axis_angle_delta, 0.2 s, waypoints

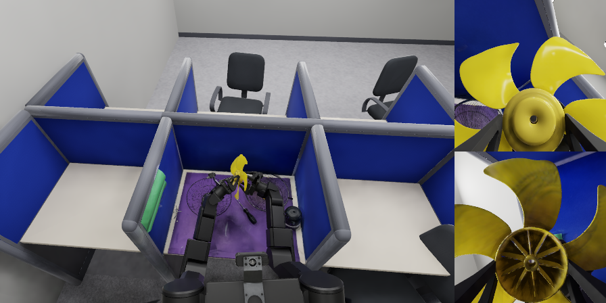R 577 -19 287, 41 89 22, -19 32 -93, 67. L 577 10 293, 67 -73 11, -48 -32 81, 65. Camera -106 77 1304, 65 -3 -76, -4 -100 0

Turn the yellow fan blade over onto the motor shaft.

right position: -0.1 0.4 0.3; rotation: -0.64 -0.56 0.53 0.6; gripper: 2.7
left position: -0.1 -0.1 0.1; rotation: -0.70 -0.44 -0.56 0.7; gripper: 7.6
